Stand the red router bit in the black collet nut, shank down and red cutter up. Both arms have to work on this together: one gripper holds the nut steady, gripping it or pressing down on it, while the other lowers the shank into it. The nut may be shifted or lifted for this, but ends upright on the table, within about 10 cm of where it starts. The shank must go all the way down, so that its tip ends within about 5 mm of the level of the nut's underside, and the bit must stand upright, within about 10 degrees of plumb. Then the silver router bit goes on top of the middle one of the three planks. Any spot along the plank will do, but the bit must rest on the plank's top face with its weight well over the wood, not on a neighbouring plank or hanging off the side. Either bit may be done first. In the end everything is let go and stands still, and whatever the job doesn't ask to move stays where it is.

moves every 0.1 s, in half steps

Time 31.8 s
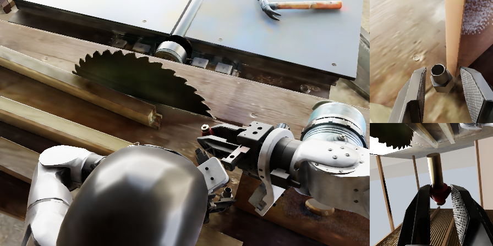C553 R507600319428541556435486426019e566598266 L525660327576556534541500409033e447638328

L491500492496504508500
L487498492
L485494492
L487494492
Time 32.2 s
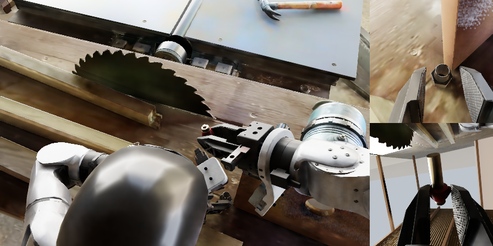C553 R507600319428541556435486426019e566598266 L523660325575559531539499408033e447636328

L492492496
L497494499
L498496501
L498496501
L498496501
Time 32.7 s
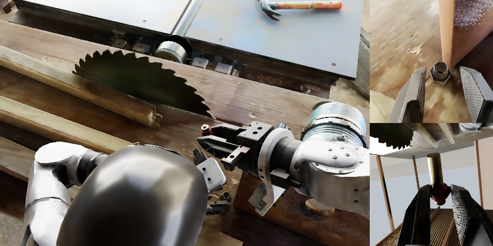C553 R507600319428541556435486426019e566598266 L523660324575559531539499408033e446636328

L499496503
hold
hold
hold
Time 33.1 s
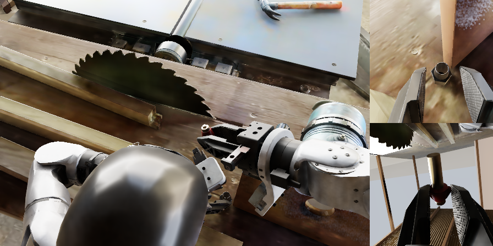C553 R507600319428541556435486426019e566598266 L523659325575559531539499408033e446636328

hold
L500504500499496503500
L503508501497492505500
L503512501497492505500
L503514501497492503500
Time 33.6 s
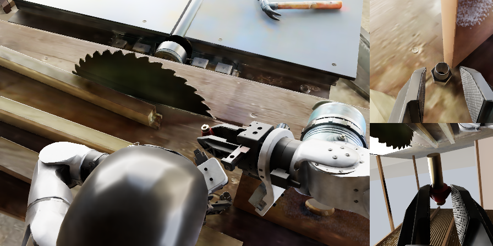C553 R507600319428541556435486426019e566598266 L523660325573560533541500409033e448636329

L501514502499494503500
L502514499
L503514501
L503514501
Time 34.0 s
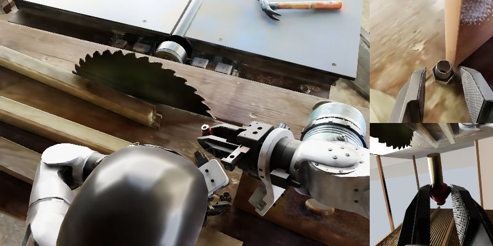C553 R507600319428541556435486426019e566598266 L523662325571561534543500410033e448637328

L504514501
L503512501
L502510499
L501506497
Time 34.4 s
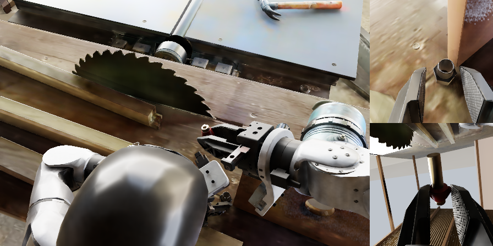C553 R507600319428541556435486426019e566598266 L523663326571561535544500410033e448638328

L501504497
L501504497
L501504497
hold
hold
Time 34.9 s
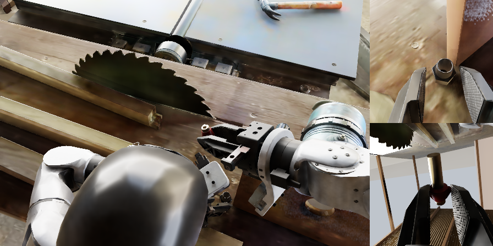C553 R507600319428541556435486426019e566598266 L523664325571561535544500410033e449639328

hold
L500500500498500501467
L500500500498500501467
L500500500500500500476
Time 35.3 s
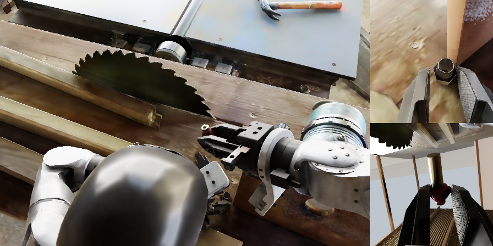C553 R507600319428541556435486426019e566598266 L523664326571561535544500410025e449639328

L500500500500500500476
L500500500500500500476
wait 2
L497488499
L493476498
L489456493504500492490
L485444492506500487490
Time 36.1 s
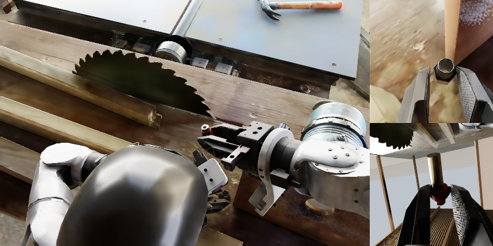C553 R507600319428541556435486426019e566598266 L522660325572560535544499410025e447637328

L488446483505514482490
L491452473503528482490
L496458474501536483490
L499462477499540484490
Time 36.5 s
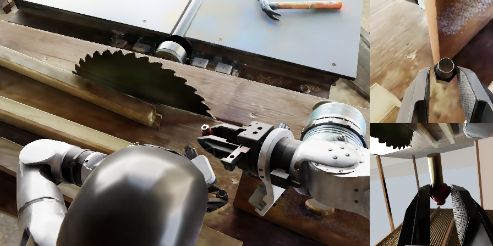C553 R507600319428541556435486426019e566598266 L520652321582553523530496405025e440633327

L496464487495538485490
L491466492493538485490
L484462501491538486490
L478462505491538486490e463492476
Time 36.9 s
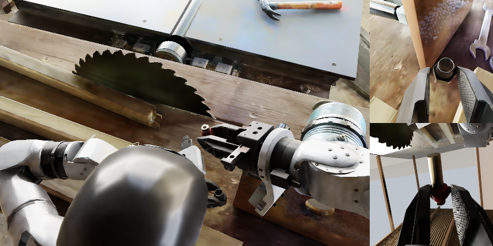C553 R507600319428541556435486426019e566598266 L518646318589546499505488401025e433629324

L477452505491536486490e473492481
L476444504493536485490
L474436504496536487490
L475436500498536488490
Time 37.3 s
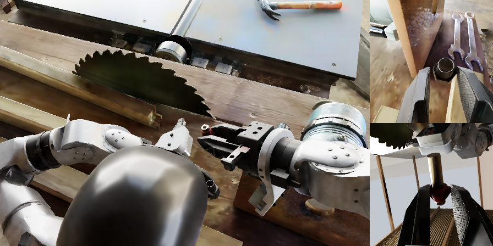C553 R507600319428541556435486426019e566598266 L514637317589538475480483403025e429627322

L476430497498538488490
L477426495498538488490
R496500501 L478428497498534488490
R495502504 L480436496498530488490
